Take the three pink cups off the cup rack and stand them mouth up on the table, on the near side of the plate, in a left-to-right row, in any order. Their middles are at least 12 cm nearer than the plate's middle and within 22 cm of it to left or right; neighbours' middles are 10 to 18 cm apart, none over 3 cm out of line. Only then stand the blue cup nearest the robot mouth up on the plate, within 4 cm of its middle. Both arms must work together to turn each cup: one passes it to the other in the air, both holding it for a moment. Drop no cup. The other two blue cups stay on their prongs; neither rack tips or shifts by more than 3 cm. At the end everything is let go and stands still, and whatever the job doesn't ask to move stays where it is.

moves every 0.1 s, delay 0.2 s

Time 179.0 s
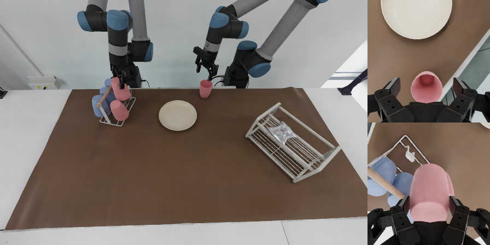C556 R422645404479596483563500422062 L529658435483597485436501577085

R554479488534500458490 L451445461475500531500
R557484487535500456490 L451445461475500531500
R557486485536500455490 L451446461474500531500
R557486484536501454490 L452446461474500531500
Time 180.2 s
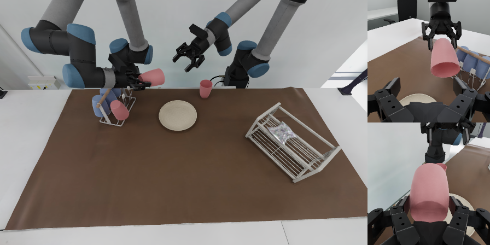C556 R460632396567546558565501424062 L495623411430542442436500577085

R534492487522501473490 L499494492497499503500
R527494489518500478490 L501496494
R518496492512500486490 L502497495
R512497495507500491490 L503498495
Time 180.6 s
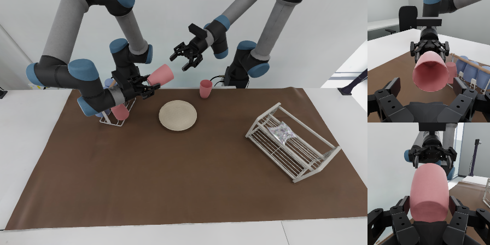C556 R470630393575513564565501424062 L493620409428535440436500577085

R507498497504500495490 L503498496
R504499498 L503499497
R502499499 L502500498
hold
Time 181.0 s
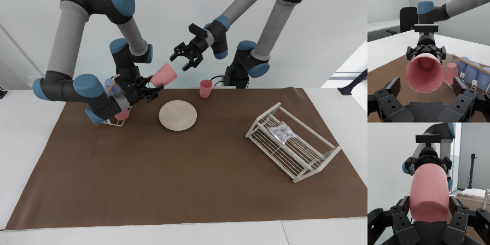C556 R474629392576497565565501424062 L493619408428534440436500577085

hold
hold
hold
hold
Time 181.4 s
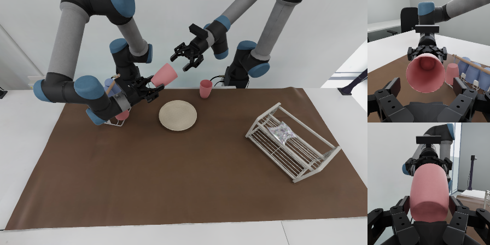C556 R474629392576496565565501424062 L493619407428534439435500576085

hold
L493503494501502500500
L487505487501504500500
L479509480501504500500
L473512476
L472513476
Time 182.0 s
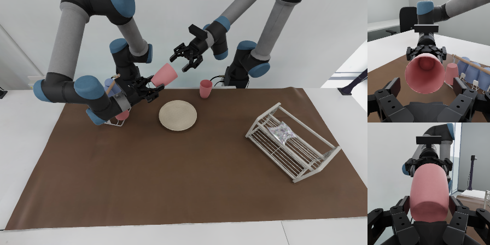C556 R475628391576496565565501424062 L492620406428534440436500577085

L473513477
L478510481
L483508485
L488505490
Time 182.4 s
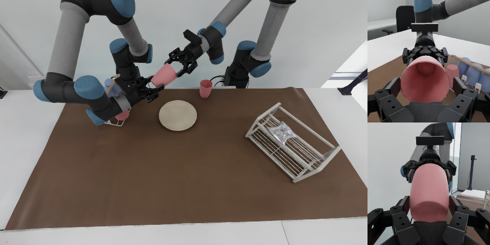C556 R475629391576496565565501424062 L486623401426535442438500579085

L493504493
L496502496500500500460
L498501497500500500460
L499501498500500500460
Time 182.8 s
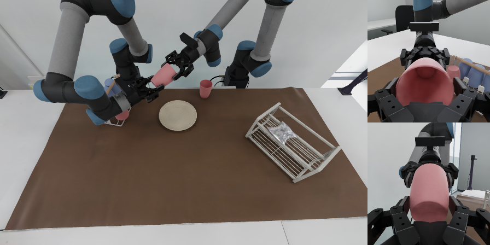C556 R475629391576496565565501424062 L483624398426535442438500579085

hold
L499501499500500500460
L498501500500500500460
L499501500500500500460
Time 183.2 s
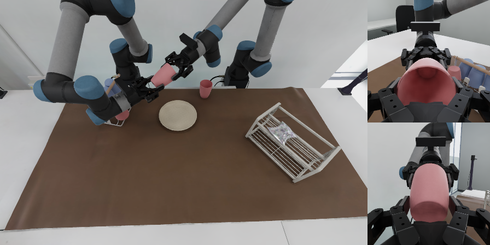C556 R474629391576496565565501424062 L482624397426535442438500578074

hold
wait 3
R501499501500500500516
R501499500500500500516
R493500494500500500516
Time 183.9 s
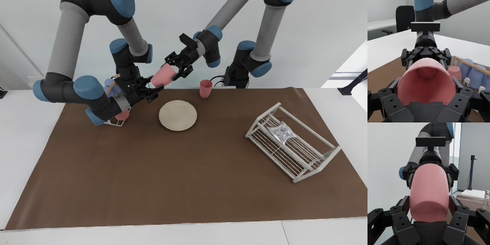C556 R474629391576496565565501424062 L482624397426534442438500578074

R485500487500500500516
R470502478497500504516
R457504470495500507500
R452509477487501518500 L503504506503500496490
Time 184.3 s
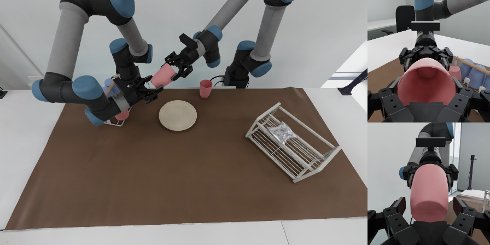C556 R473628390576496565565500424077 L482624397426534442438500578074

R450513486479502528500 L506507511505500493490
R452515497472503537500 L513513521510500486490
R454516504468504543500 L519518531515500481490
R455516507466504546500 L527526543521500473490
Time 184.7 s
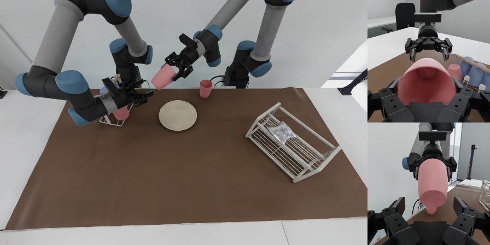C556 R462630385576512564564501423078 L483626398427538443438500578074

R455516509465505548500 L533532552526500467490
R455516509464505548500 L539538561530500461490
R455515509464505549500 L544540567533500458490
R455515509463505548500 L547541571534500455490
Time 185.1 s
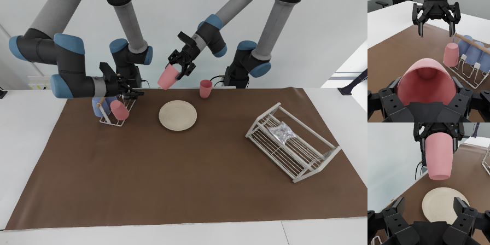C556 R452634387565555553562503422078 L488632406438561451438500578074

R455514510463505548500 L549541573535500454490
R455513510463505548500 L548549571534500456490
R454512510463505548500 L547557568533500457490
R455512510464505547500 L537567555526500466490
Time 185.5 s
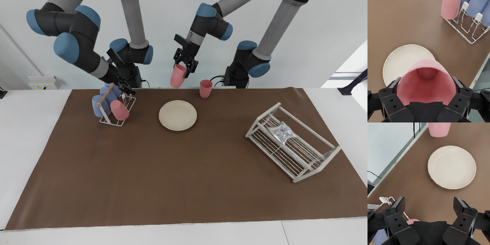C556 R441638390536589529558503419078 L498643422466590473438500578074

R455511510464504547500 L528575542520500475490
R461522508469504540500 L517572527512500484490
R466532506473503535500 L509569516507501491490
R475536503481502524500 L505557510504501495490
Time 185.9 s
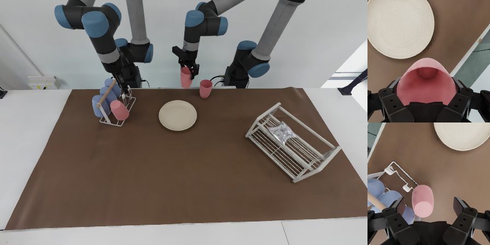C556 R431642392503600502555500417078 L507656435493600494437500578074

R483538502487502516500 L502546506
R490528501493501509500 L501530504
R495519500496501504500 L500519503
R498511500 L500510502
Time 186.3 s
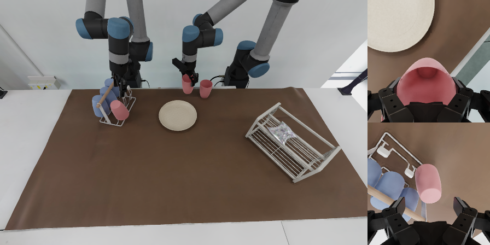C556 R423650393475595481554497416078 L509673438501600500437500578074

R499506500 L500505502
R500504500 L500503502
R500503500 L500501502
R500502500 L500501502
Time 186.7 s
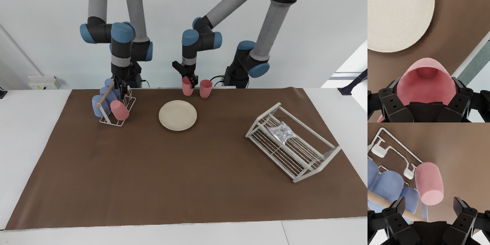C556 R422653393473594478553496415078 L509676438501600500438500578074

hold
hold
hold
hold
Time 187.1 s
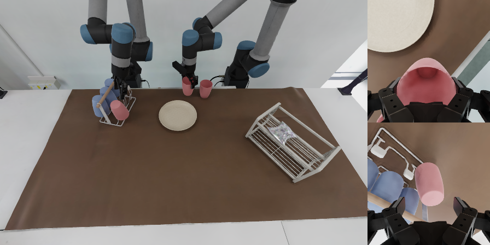C556 R422654393472594478553496415078 L509676439501600500438500578074

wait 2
R497505495505499499500 L500504499
R494510491509499498500 L500508499
R491518485514499496500 L500514499499500501490
R487525481518500495500 L500519499
R486532483515500496500 L501520499
R486538486512500497500 L501520499
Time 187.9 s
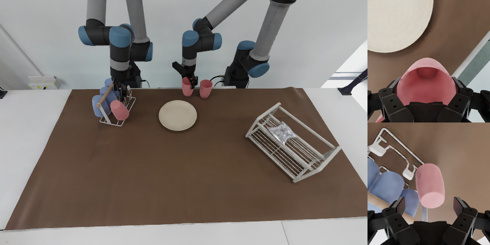C556 R421656392474595485554501416078 L509678439500600500438500579074

R488537490507500498500 L501517499
R490535493504500499500 L501514499
R492528495 L500509499
R494523497 L500506499
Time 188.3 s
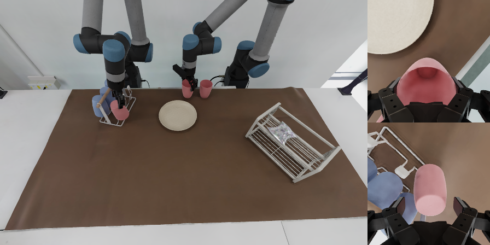C556 R418664389476597495554509416078 L509682439500600500438500579075

R496515499 L500503499500499500514
R498510499 L501502499500499500510
R499505500500500499460 L501501499500499500510
R499503500500500499460 L501501499500500500510
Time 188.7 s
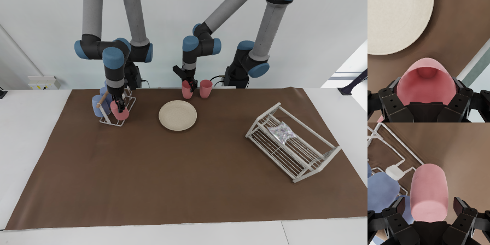C556 R416670388476597496554510416078 L509684439500600500438500579075

R499502500500500499460 L501496499500500500510
L501490499
R499496500500500500460 L501480499
R500490500500500500460 L500470499
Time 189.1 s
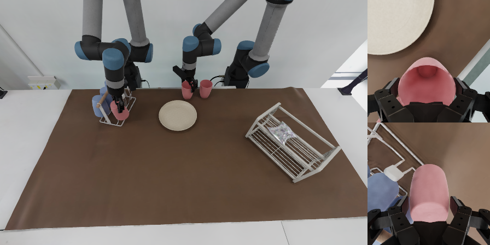C556 R416671388477597496554510416065 L509684439500600500438500578085

R500476501500500500460 L499456499
R500463500500500500460 L499446498
R500443499 L495436491494500508500
R500427499 L492430483489499514500
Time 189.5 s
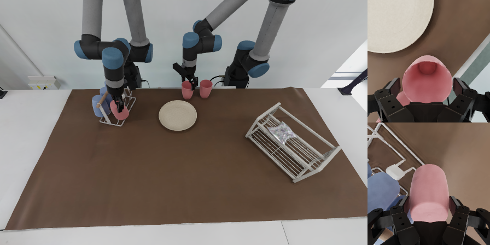C556 R416670388477597497554510416063 L509678439500600500438500579085

R502411499501500499490 L487430474483499522500
R504399500502500498490 L484432468478499528500
R521417501511501486490 L481435464475499532500
R538437503520503475490 L480436462473499534500
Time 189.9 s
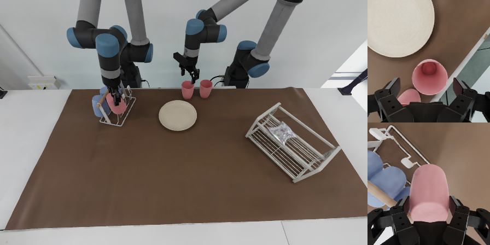C556 R416654388477597498554510416063 L508663435490599492438500578085

R553458505529504466490 L479437461472499535500
R562473505535505459490 L480437461472499536500
R567480505538505456490 L480437461471499536500
R569483505539505455490 L481437461471499536500
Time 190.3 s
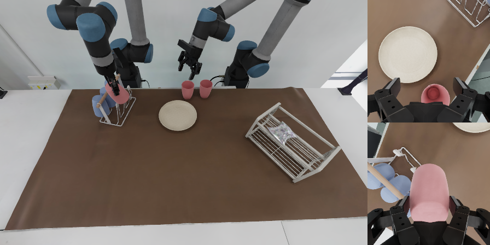C556 R424639388494599512555514417063 L503648426465589471437500578085

R570484504540505454490 L482439463473499534500
R570485503540506454490 L483443466474499532500
R570485502540506454490 L486450470477499528500
R569485501540506454490 L489456472480499525500
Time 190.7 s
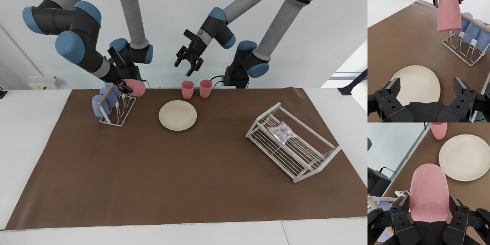C556 R440635390530585544558520421063 L497634416442565452436500577085

R567485500539506455490 L493465477484499519500
R565486499539506456490 L495473481488499515500
R559487498535505460490 L498482487492499510500
R553489498531505465490 L500489491495499506500
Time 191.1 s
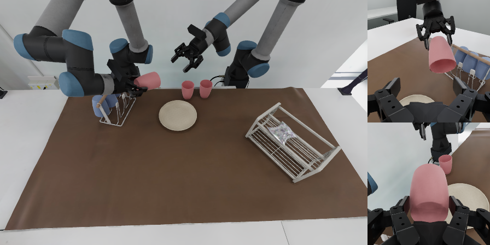C556 R457632392558548565564523426062 L494623410430542442436500577085

R542491498525504472490 L501493494497499503500
R534493498520503478490 L501496496
R522495498513502485490 L501497496
R514496498508501491490 L501498497
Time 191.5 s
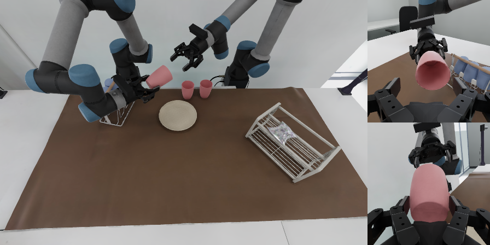C556 R469630392569512571568522430062 L493620408428535440436499577085

R508497499504501495490 L501498497
R504498499 L501499498
R502499499
R502499500
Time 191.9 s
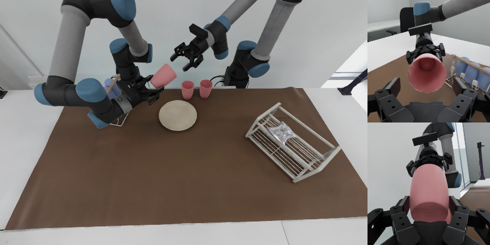C556 R474629392571496570569522431062 L493619408428534439436500577085

hold
hold
hold
hold
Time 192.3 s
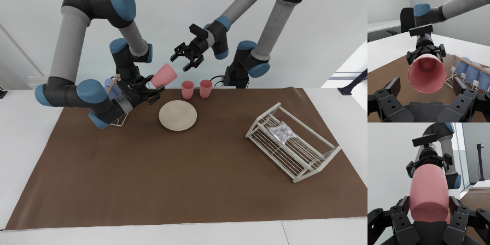C556 R474629392572495570569522431062 L493619407428534439435500576085

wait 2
L493504495
L486508489500501501500
L478511483
L472514477
L471514476
L473513477
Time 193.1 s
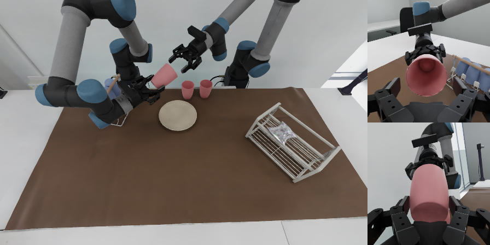C556 R475629392571495570569522431062 L491621405428534440436500577085

L478510481
L483508485
L489505490
L493503494
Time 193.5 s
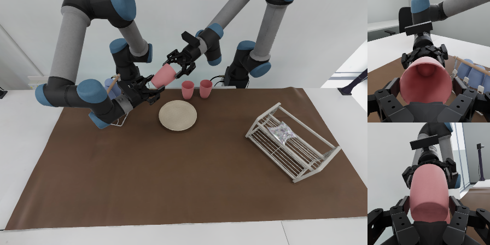C556 R475629392571495570569522431062 L484624400427533440436499577085

L496502497500500500460
L498501498500500500460
L499500499500500500460
hold
